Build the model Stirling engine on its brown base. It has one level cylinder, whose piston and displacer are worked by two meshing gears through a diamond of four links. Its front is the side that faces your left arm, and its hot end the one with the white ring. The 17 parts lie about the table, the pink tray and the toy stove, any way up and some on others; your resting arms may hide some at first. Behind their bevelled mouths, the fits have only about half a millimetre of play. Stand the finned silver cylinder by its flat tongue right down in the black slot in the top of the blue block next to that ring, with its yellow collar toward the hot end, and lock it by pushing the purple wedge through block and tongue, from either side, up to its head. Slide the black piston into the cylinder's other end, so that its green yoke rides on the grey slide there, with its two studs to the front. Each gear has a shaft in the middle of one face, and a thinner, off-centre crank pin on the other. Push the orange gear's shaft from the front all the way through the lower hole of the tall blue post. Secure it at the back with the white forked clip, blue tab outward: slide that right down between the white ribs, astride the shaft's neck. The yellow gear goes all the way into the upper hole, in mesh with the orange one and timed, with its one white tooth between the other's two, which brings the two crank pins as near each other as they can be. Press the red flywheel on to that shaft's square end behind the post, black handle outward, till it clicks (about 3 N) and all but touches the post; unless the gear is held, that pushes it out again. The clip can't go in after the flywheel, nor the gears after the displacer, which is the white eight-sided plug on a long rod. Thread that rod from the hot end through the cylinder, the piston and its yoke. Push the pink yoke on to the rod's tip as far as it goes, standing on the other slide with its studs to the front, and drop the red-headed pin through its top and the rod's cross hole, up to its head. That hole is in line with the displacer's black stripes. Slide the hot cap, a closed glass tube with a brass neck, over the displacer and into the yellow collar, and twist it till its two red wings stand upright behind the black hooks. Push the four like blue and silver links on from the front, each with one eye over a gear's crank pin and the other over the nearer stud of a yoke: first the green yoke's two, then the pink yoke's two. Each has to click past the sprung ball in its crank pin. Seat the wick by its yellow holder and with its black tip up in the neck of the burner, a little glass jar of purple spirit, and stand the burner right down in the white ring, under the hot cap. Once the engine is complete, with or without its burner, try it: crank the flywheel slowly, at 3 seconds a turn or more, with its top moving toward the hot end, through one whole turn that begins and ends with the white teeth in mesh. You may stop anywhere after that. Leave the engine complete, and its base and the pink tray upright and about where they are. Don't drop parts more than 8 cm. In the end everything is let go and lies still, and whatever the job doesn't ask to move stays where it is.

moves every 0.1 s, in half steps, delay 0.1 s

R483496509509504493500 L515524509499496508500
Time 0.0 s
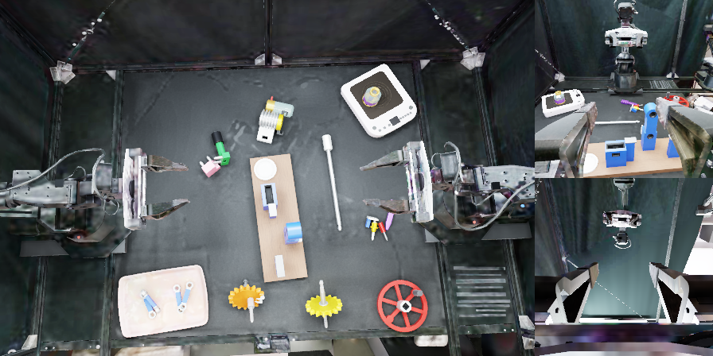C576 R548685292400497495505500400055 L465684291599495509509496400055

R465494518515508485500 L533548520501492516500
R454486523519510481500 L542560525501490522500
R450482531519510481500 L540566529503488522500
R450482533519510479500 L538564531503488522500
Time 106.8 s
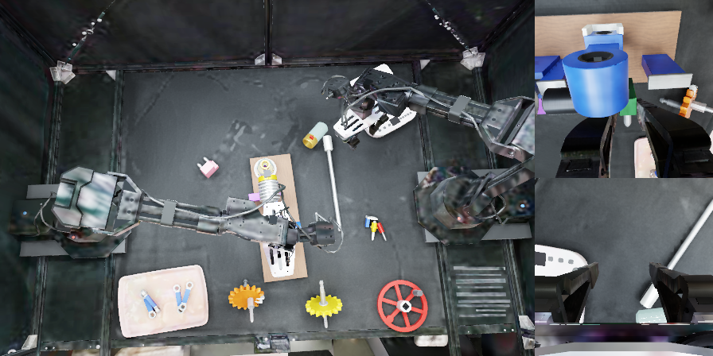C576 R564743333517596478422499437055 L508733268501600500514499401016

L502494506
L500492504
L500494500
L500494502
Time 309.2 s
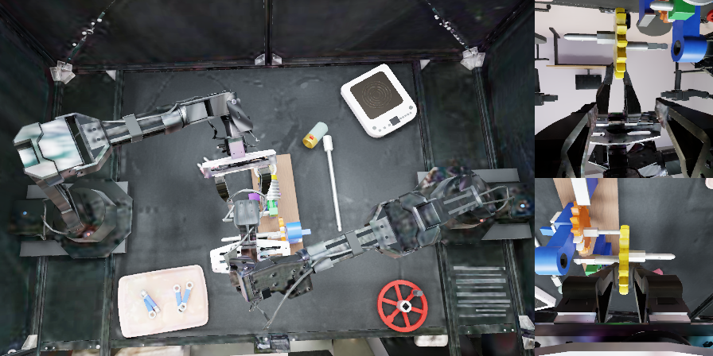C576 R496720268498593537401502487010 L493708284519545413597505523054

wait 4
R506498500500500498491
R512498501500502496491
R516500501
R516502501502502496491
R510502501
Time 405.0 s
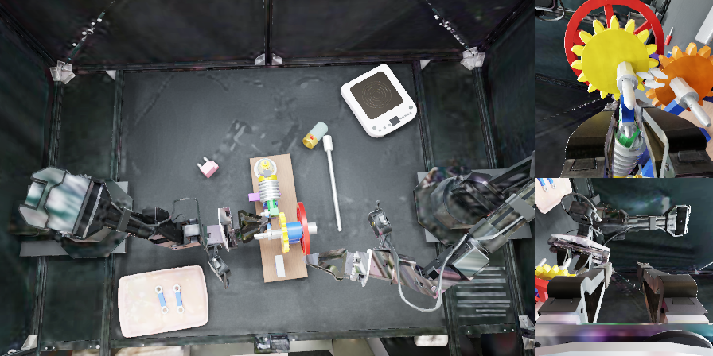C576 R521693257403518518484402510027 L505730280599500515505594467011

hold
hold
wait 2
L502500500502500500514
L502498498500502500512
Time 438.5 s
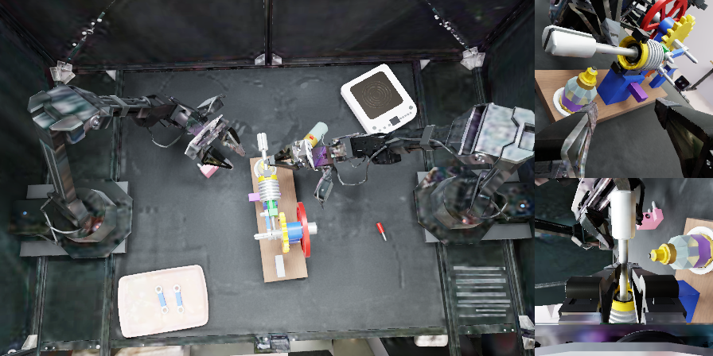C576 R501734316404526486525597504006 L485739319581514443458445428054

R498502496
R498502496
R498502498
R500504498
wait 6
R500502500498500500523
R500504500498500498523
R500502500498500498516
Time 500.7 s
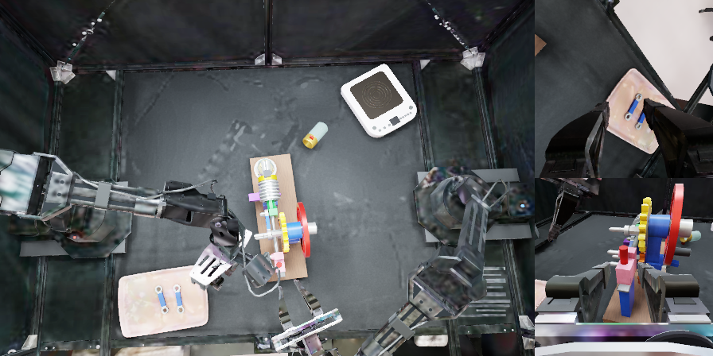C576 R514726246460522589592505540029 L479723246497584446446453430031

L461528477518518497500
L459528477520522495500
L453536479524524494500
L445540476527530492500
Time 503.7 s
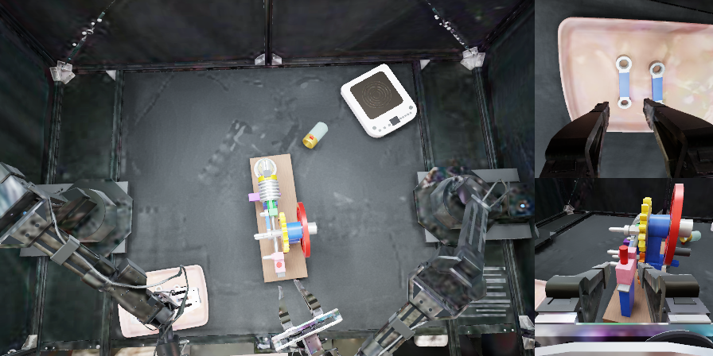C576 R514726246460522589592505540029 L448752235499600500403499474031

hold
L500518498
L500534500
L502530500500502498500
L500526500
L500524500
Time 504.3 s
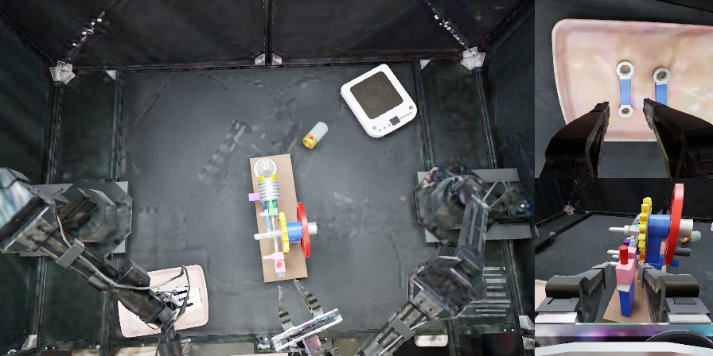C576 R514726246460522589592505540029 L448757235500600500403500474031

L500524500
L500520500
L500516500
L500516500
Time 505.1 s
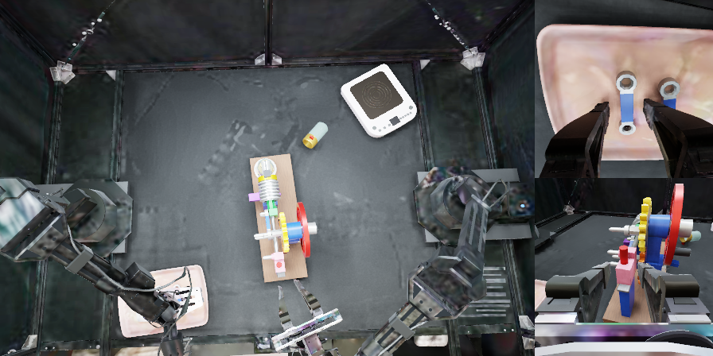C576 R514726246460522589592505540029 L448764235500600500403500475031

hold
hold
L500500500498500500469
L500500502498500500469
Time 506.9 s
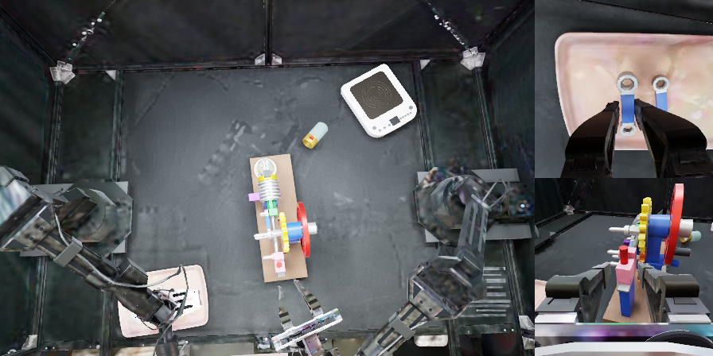C576 R514726246460522589592505540029 L449756231505600492403503477011

L555484454464500470490
L559484460466498466490
L562482470468494464490
L566480478470494462490
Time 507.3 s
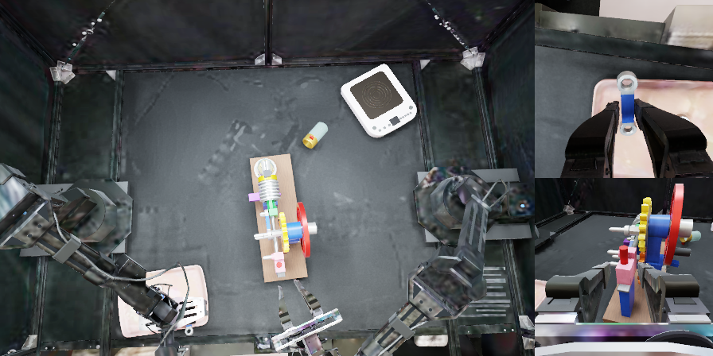C576 R514726246460522589592505540029 L458755222523593472404516477011

L571476489473490460490
L572474497477486460490
L572474509481484459490
L571476517485482459490
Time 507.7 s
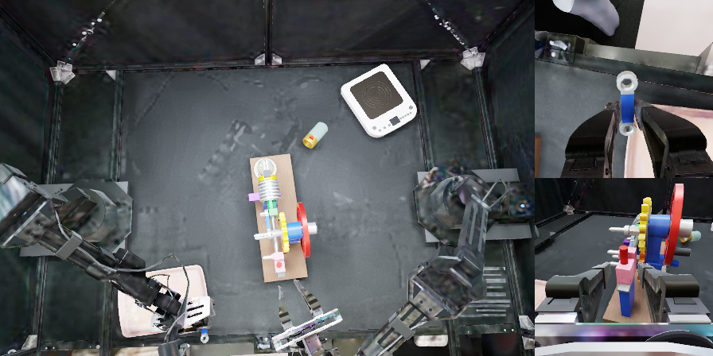C576 R514726246460522589592505540029 L469751219545580460411535470011

L568476529489482459490
L566474536493482457490
L563472546497478458490
L559474552499476458490
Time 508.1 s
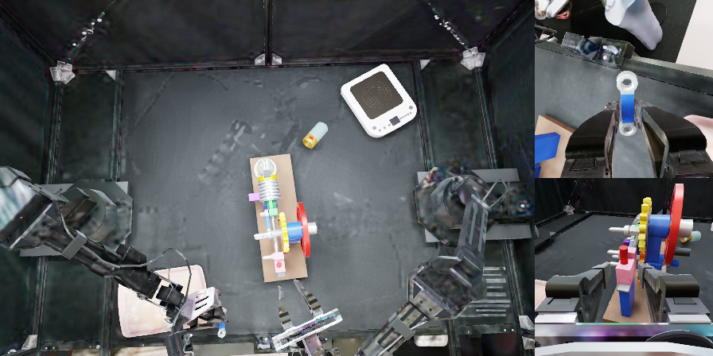C576 R514726246460522589592505540029 L479748223567563461426554459011

L554474562501474460490
L552472568503474460490
L543472573506472462490
L539472579510472463490
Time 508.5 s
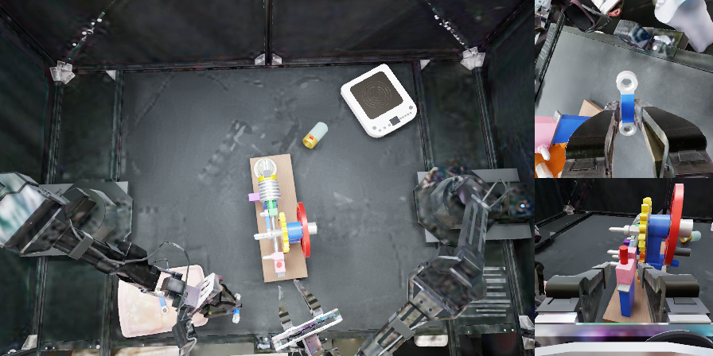C576 R514726246460522589592505540029 L488743233585545472447570451011

L531474580512472465490
L527474582514470465490
L519476583516470465490
L513478583518472467490
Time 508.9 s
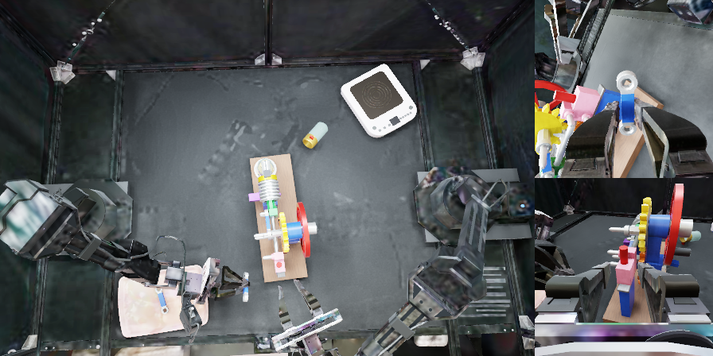C576 R514726246460522589592505540029 L493739245596527489471583451011

L508486559511480479490
L506490555511482481490
L503492552513482481490
L502492556515482481490
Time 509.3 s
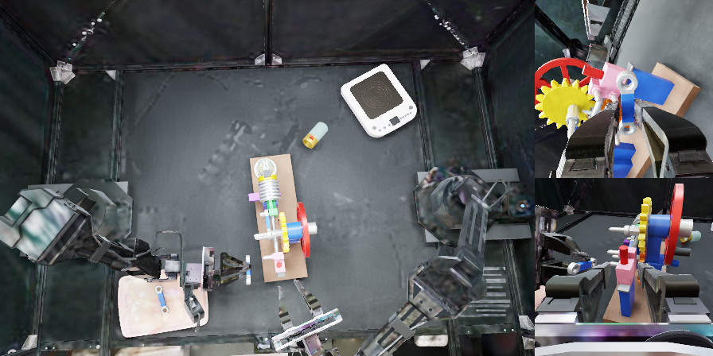C576 R514726246460522589592505540029 L494737254599513502489589456011

L501494540509486487490
L502504532507490490490
L500510526507492492490
L502514526504494494490
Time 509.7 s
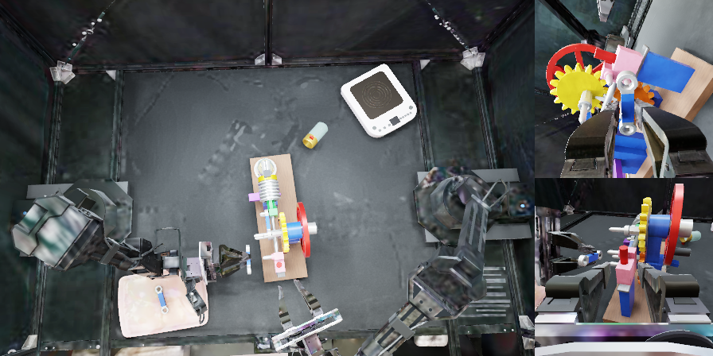C576 R514726246460522589592505540029 L494737260600505509499592462011

L502512524502494494490
L503510522502494494490
L503508520502494494490
L503508520502494494490
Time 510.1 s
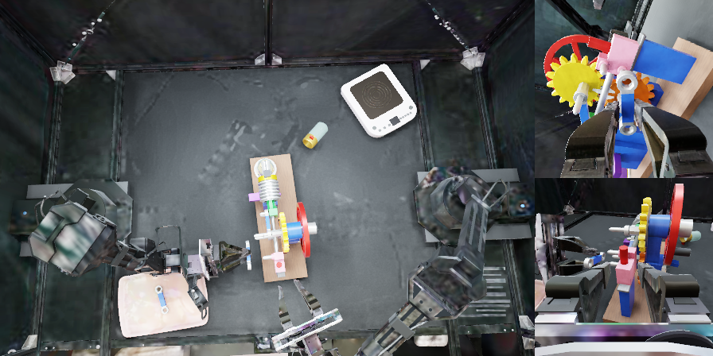C576 R514726246460522589592505540029 L493740262599502511502594465011

L503504518500494494490
L503498514498496496490
L505494510
L505496510
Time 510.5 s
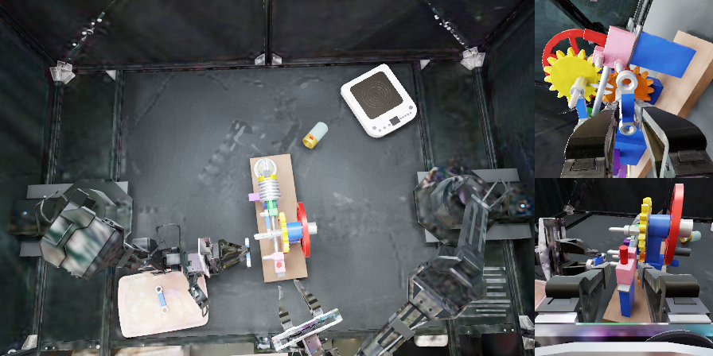C576 R514726246460522589592505540029 L493741264599500512504594466011

L505494510
L505494508
L504494506
L504496502
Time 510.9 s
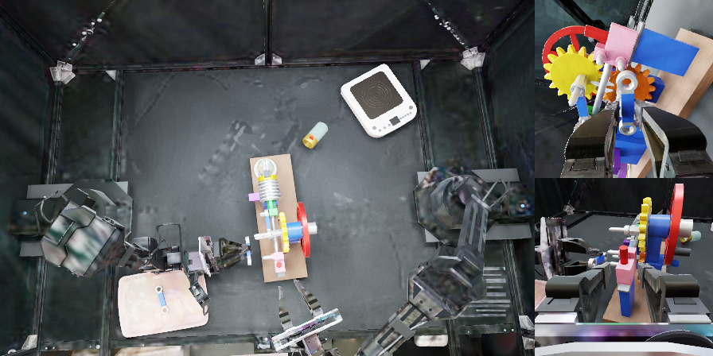C576 R514726246460522589592505540029 L493741264599500513504594466011

L502496500
L502496500
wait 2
L504498502
L510498503
L514500505502498500490
L516500505
L510502503
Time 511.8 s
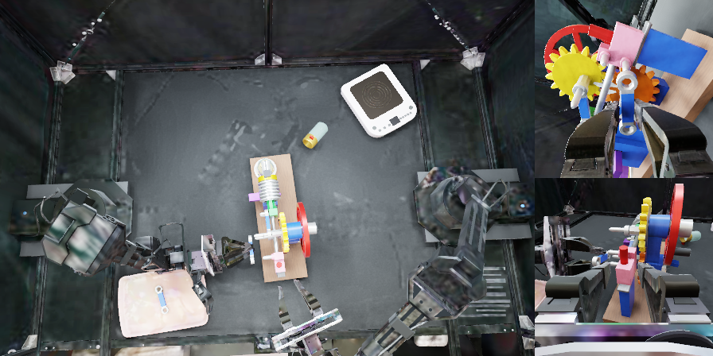C576 R514726246460522589592505540029 L495740265599499514506593465011

L504504502
L502504498
L500506500
hold
L500506498
L500506498
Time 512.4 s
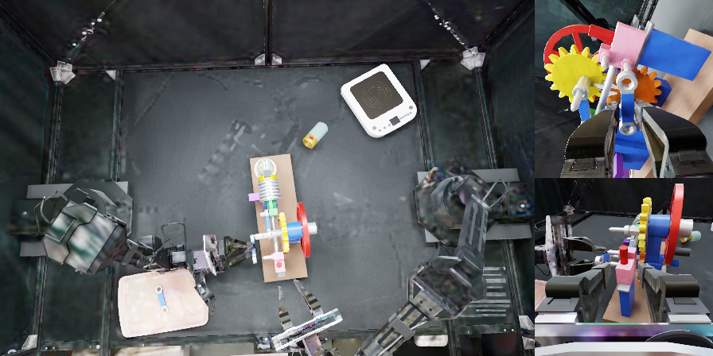C576 R514726246460522589592505540029 L496740266599499514506594465011

hold
hold
hold
hold
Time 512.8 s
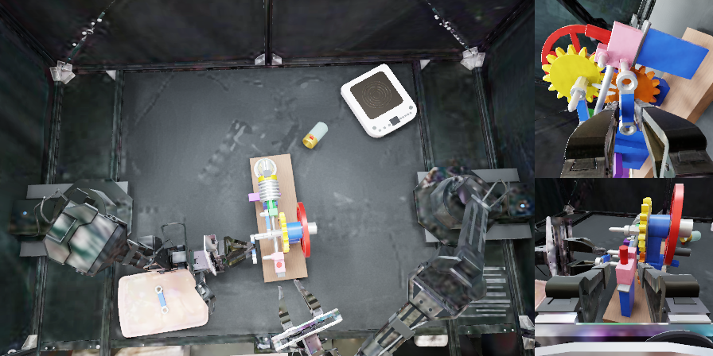C576 R514726246460522589592505540029 L496740265599499514505594466011

hold
L502500502
L506498500
L508498501
L510498503
L512498503
L514498505
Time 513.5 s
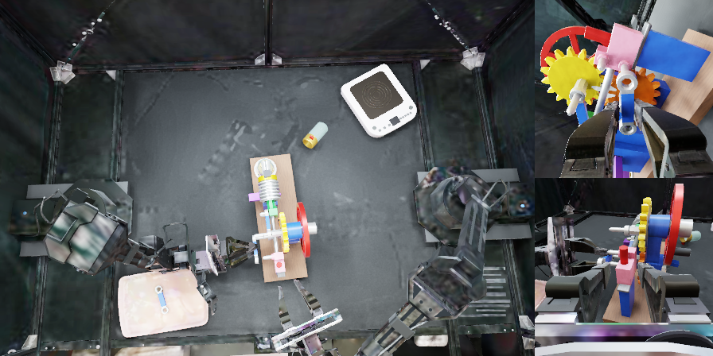C576 R514726246460522589592505540029 L498740265599499514505594466011

L514500503
L514500503
L512500503
L512500501
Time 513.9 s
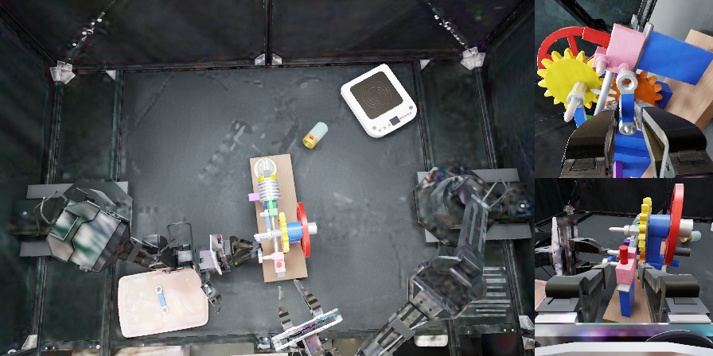C576 R514726245460522589592505540029 L500740266599499514505594466011

L512498503
L512498503502500500490
L514500503
L514498503
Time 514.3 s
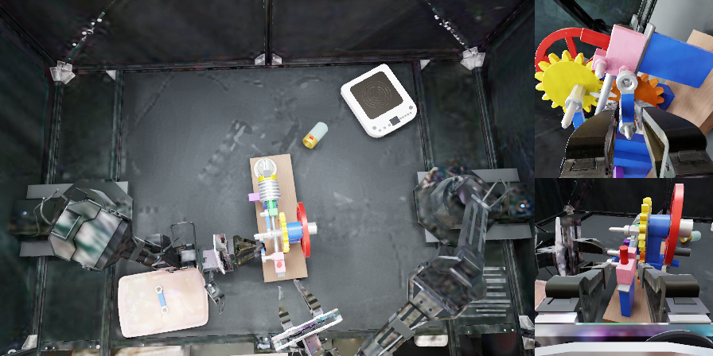C576 R514726245460522589592505540029 L502740266599500514505594467011

L516498501
L516500503
L514500503
L510498501
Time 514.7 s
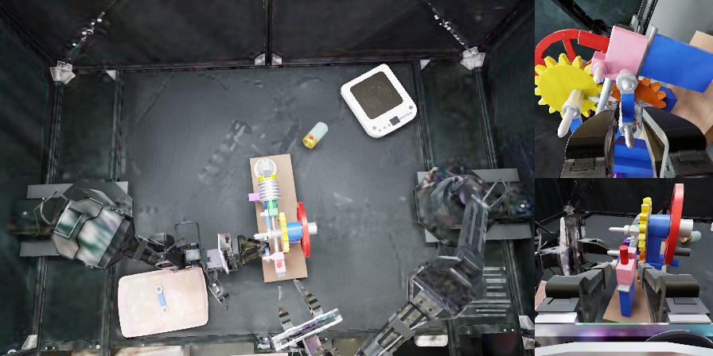C576 R514726245460522589592505540029 L504740267599500514505594467011

L504498500
L504498500
hold
L502498500500500500519
L502498500500500500519
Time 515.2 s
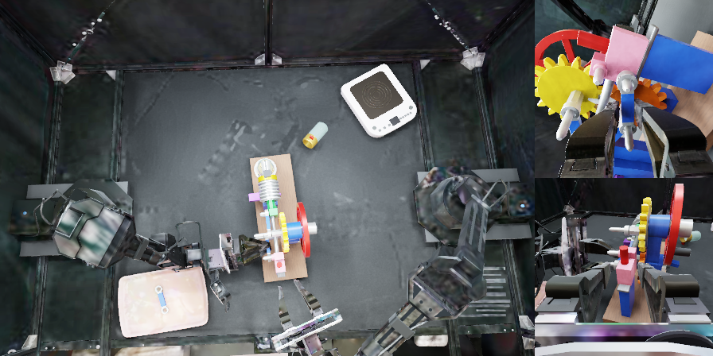C576 R514726245460522589592505540029 L505740267599500514505594467013

L502498500500500500515
hold
hold
hold
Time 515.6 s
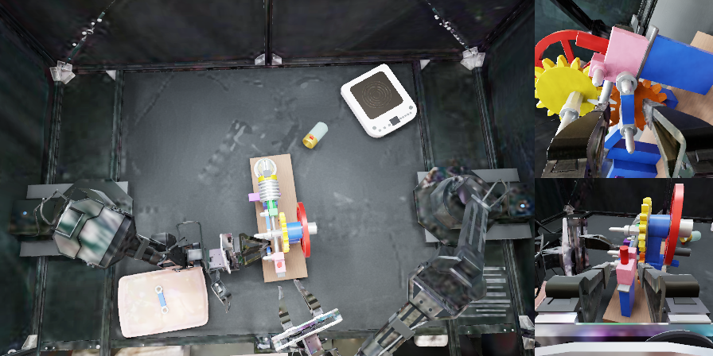C576 R514726245460522589592505540029 L505741267599500514505594467029

hold
L482500499
L466500496
L460498493
L469496488
L475494490
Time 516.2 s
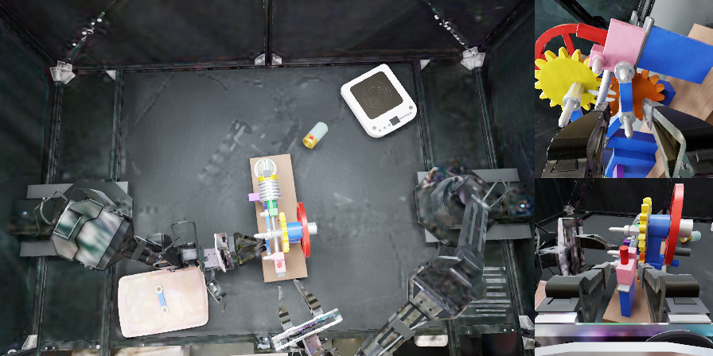C576 R514726246460522589592505540029 L502741267599500515505595468029

L475496490
L475496490
L475494490
L474494492
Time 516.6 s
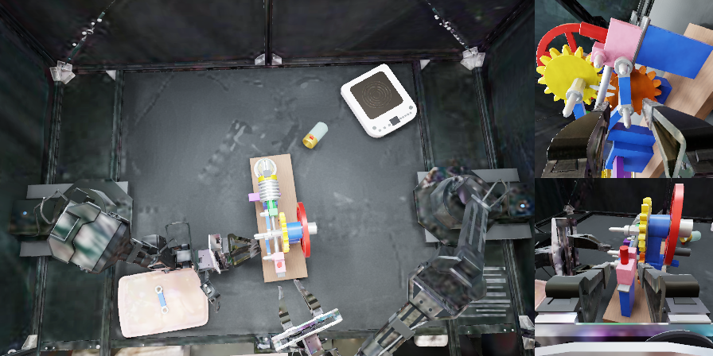C576 R514726246460522589592505540029 L498741267599500515505595468029

L477494490
L479496491
L482496493
L488496493
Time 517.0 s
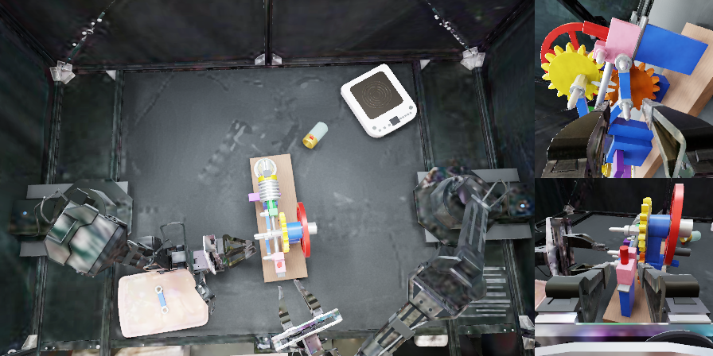C576 R514726246460522589592505540029 L496741266599500515505595468029

L492494495
L492496493
L492496495
L492496493
L494498496
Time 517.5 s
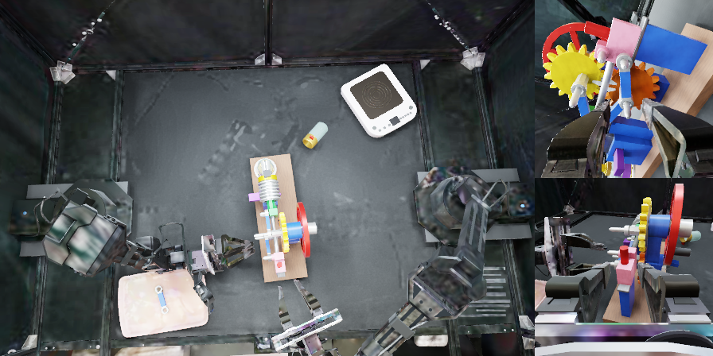C576 R514726246460522589592505540029 L495741266599500515505595468029

L496500498
hold
hold
hold
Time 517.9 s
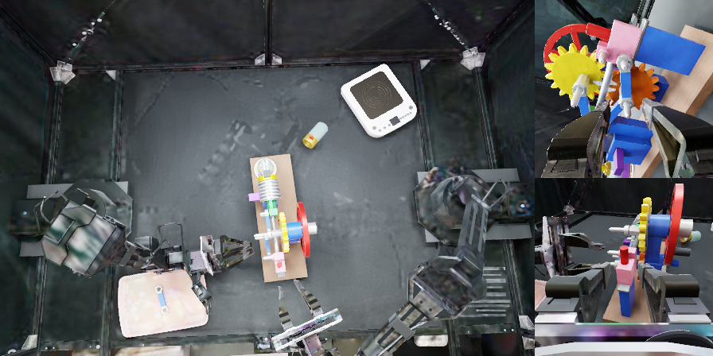C576 R514726246460522589592505540029 L494740265599499514505594467029

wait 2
L499480478491506507500
L497462460485510515500
L496470440478518523500
L495492429478524529500
L493512427478526531500
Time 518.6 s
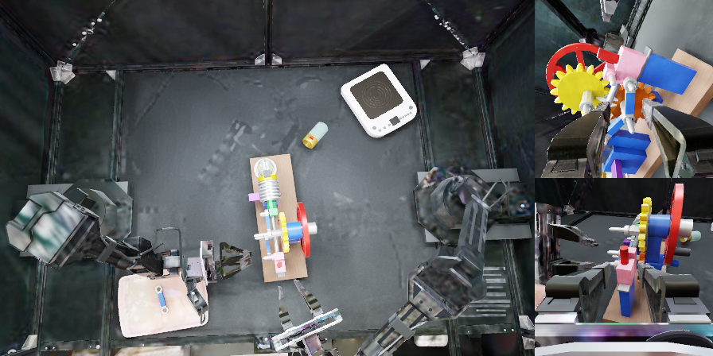C576 R514726246460522589592505540029 L494736258599510507494590458029

L489516425478526533500
L485518421480526533500
L483516421480526533500
L479516418482526533500
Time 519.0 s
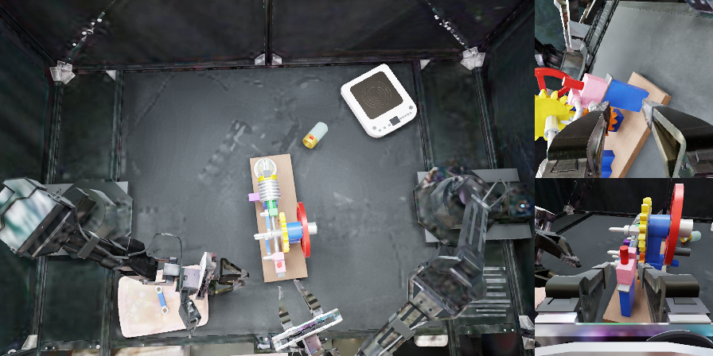C576 R514726246460522589592505540029 L491739245595529489469580449029

L475514420484526533500
L467514424486526535500
L463514427488526537500
L456516433492524538500
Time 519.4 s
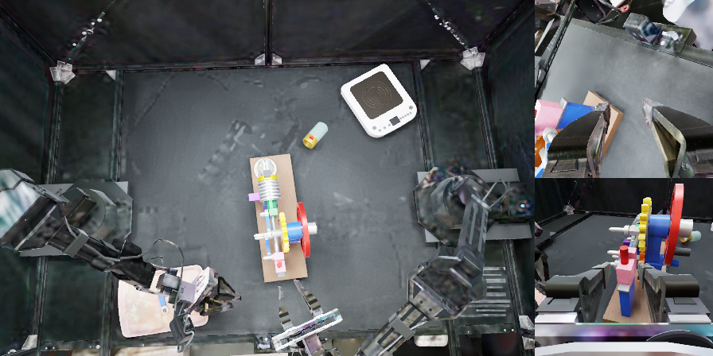C576 R514726246460522589592505540029 L485743233583547471445565447029

L452516437494524538500
L446514444497522540500
L443514452501522540500
L438512462505520540500
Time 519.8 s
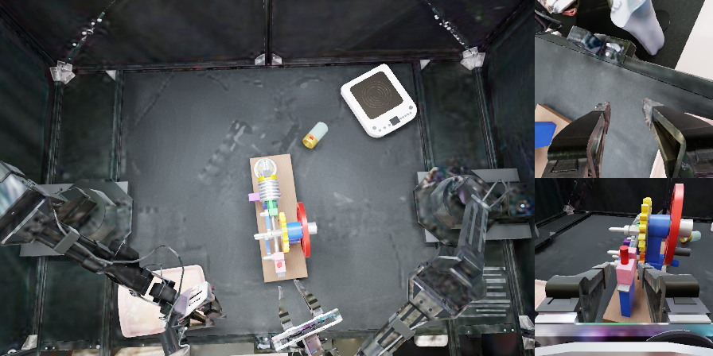C576 R514726246460522589592505540029 L473747222562567458422542453029

L438512472511518539500
L437510482515516539500
L435508490515514541500
L436506502519510539500
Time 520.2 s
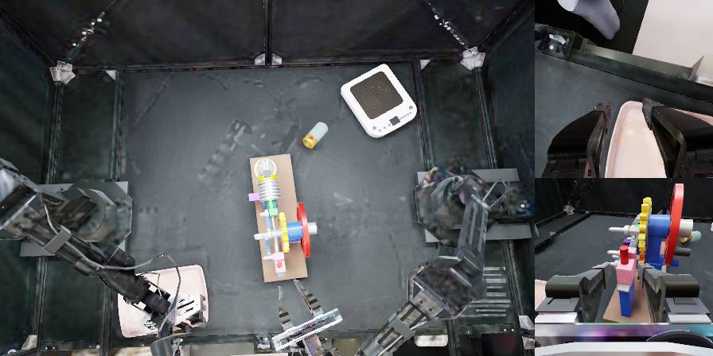C576 R514726246460522589592505540029 L461750219541581459411526462029

L437504512522508537500
L440500522526504536500
L444498530530502534500
L454494533530500528500
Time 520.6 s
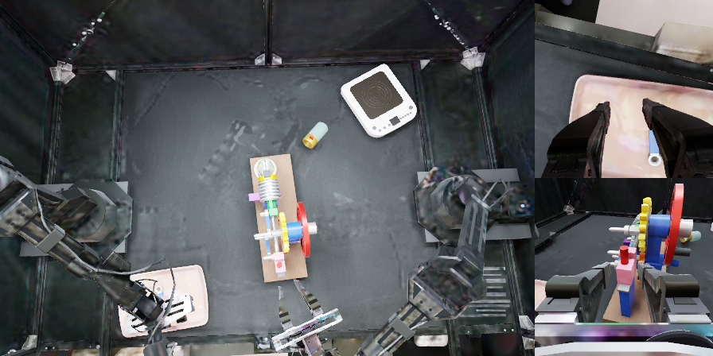C576 R514726246460522589592505540029 L449752223518594470406508466029

L464494534529500522500
L474492526523500516500
L489494515515502509500
L493498510512502507500
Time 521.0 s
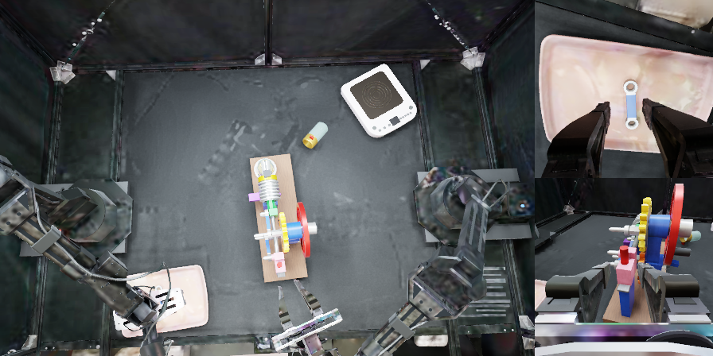C576 R514726246460522589592505540029 L441752229505599486406500466029

L495500512512500507500
L495502512512500507500
L495502508512500505500
L495504508510500505500
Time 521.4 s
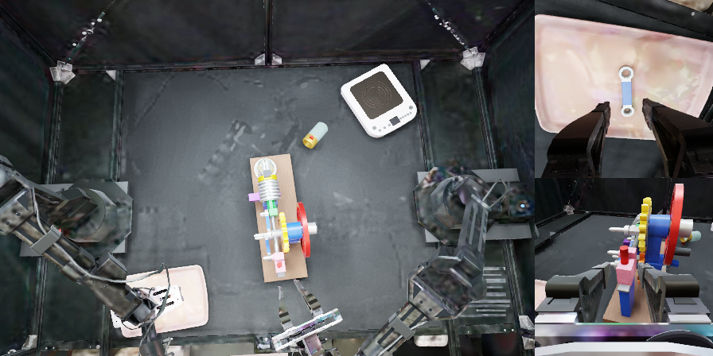C576 R514726246460522589592505540029 L439752232502600492406499465029

L498504506510500505500
L497506508510500505500
L500506506508500505500
L500504502506500504500
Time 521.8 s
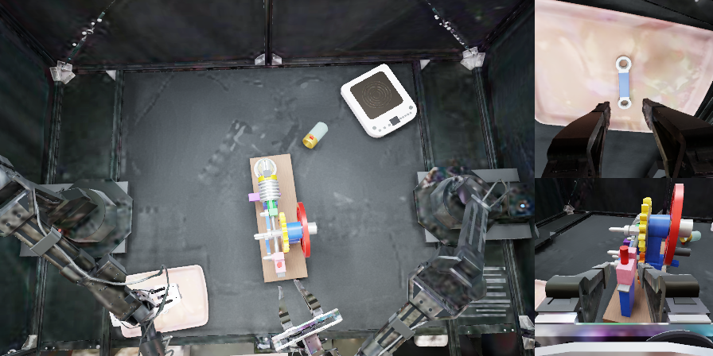C576 R514726246460522589592505540029 L437752235499600497407498463029

L504502498
L506502496
L506502494
L506502494
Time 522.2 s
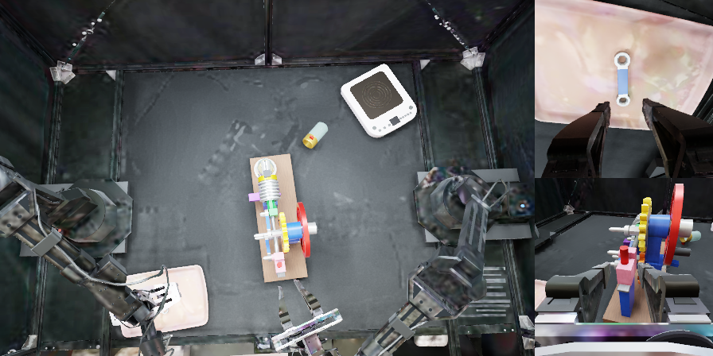C576 R514726246460522589592505540029 L437753235498600499407498463029

L504500496
L502500498
hold
hold
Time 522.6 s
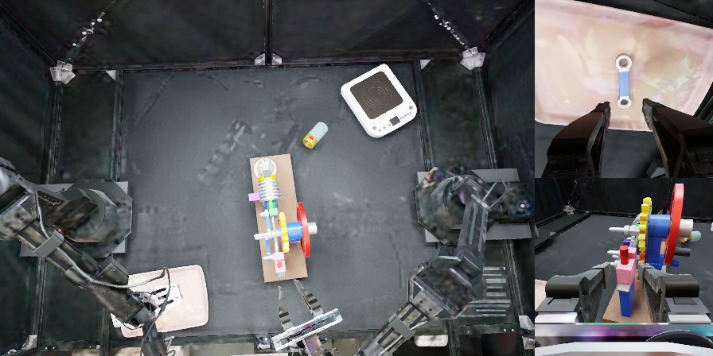C576 R514726246460522589592505540029 L437753235498600499407498463029

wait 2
L500516500
L500532498
L500532500
L496532504
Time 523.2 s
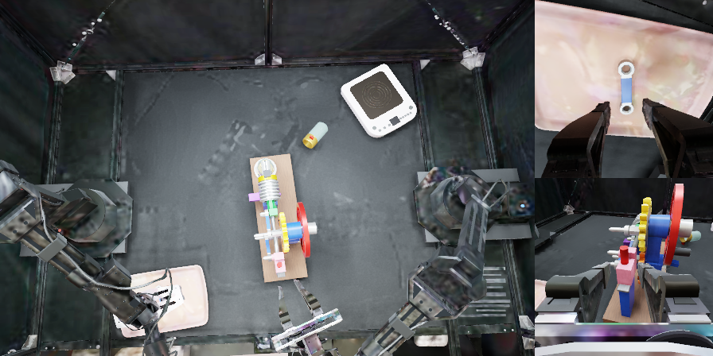C576 R514726246460522589592505540029 L438755234498600499407498463029

L494530506500502500500
L491530507
L492526505
L492522505
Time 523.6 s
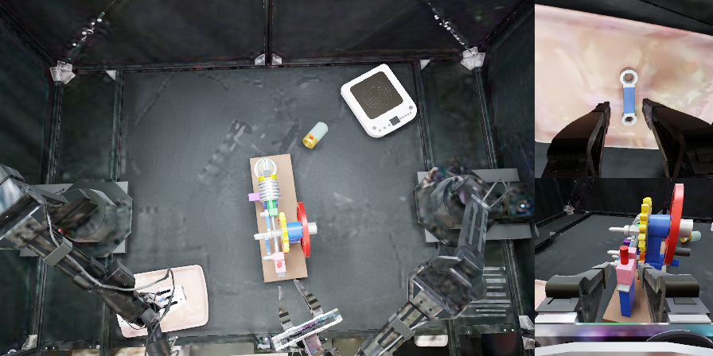C576 R514726246460522589592505540029 L438759234499600498407498464029

L492522505
L492522505
L491520507
L491514507
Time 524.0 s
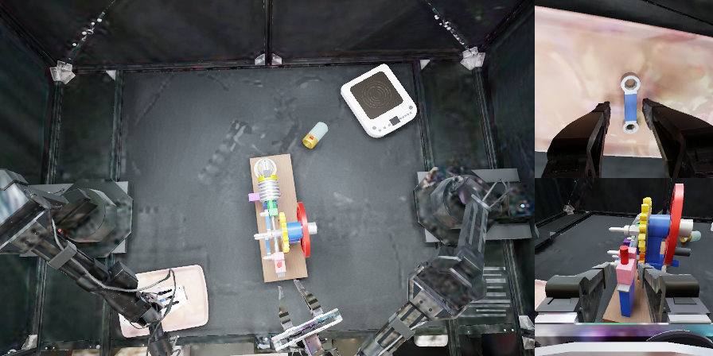C576 R514726245460522589592505540029 L439762234499600498407499464029

L491510507
L492506505
L492506505
L492504505
L492506505
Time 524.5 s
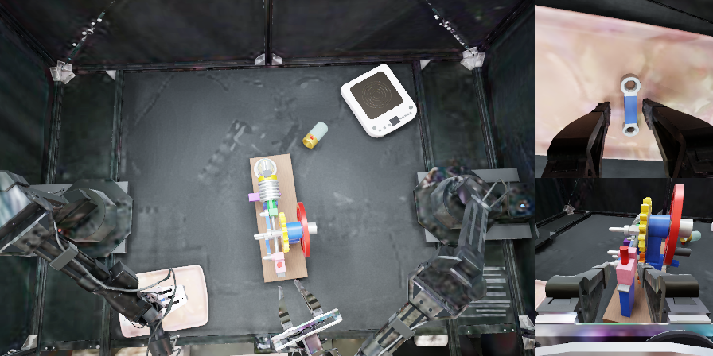C576 R514726245460522589592505540029 L438763234499600498407498464029

L496502502
hold
hold
L498500502500500500471
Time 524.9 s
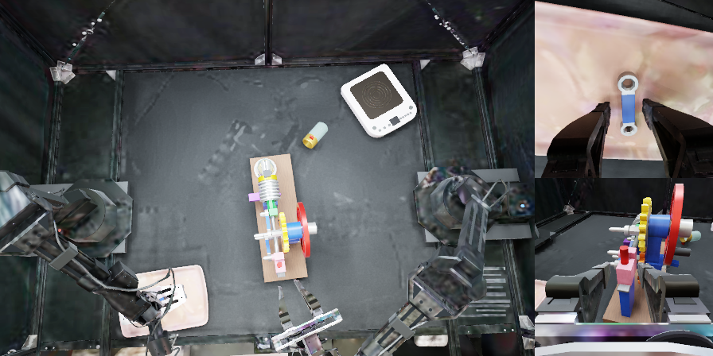C576 R514726245460522589592505540029 L438764234498600499407498464029

L498500502500500500471
L500500500500500500484
L500500500500500500489
L500500500500500498489
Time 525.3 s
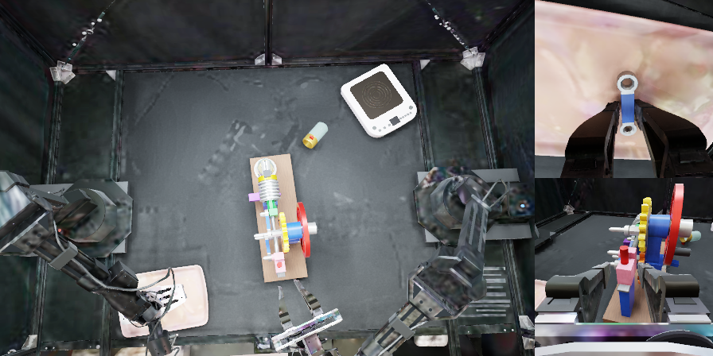C576 R514726245460522589592505540029 L437764234499600499407498464012

L500500500500500500489
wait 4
L500470500
L500440500
L518424477488506493490
L533422454477512486490
L546446443469516480490
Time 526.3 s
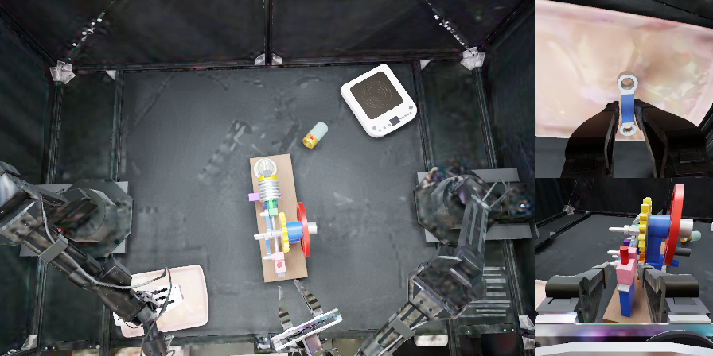C576 R514726245460522589592505540029 L437756233499600496406498466012

L550468439466518476490
L558482442466516472490
L564488446466514468490
L567494458470510466490
